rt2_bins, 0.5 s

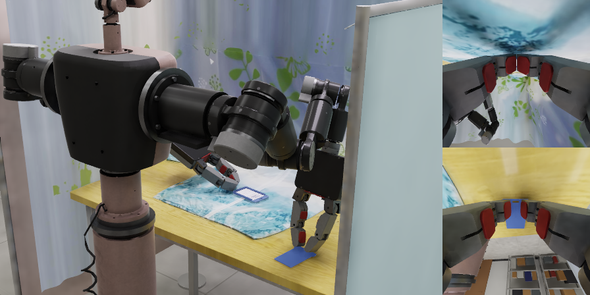R 323 -349 16, -33 4 -94, -17 -99 2, 27. L 535 37 19, 15 -85 -50, 98 18 -1, 3. Camera -843 -989 752, 74 59 -33, 62 -78 0

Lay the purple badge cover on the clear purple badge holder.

0 128 127 127 128 129 128 191 128 128 128 128 128 128 248
